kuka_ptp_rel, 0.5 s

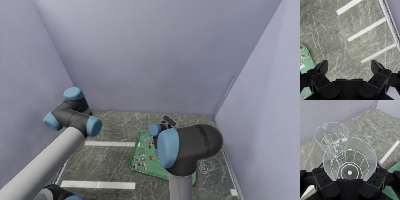R joints -166 -61 125 -184 -129 47, 548 -188 81, 53 -52 -67, -69 -72 1, 76. L joints -196 -108 116 -98 -90 -168, 379 335 276, 0 0 -100, 48 88 0, 85. Camera -56 -27 980, 71 2 -71, 5 -100 1

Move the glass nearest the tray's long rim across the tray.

R: PTP_REL {A1 0.05, A2 -1.47, A3 -0.22, A4 1.71, A5 -0.02, A6 0.05}
R: GRIP(60.5)
L: GRIP(85.0)
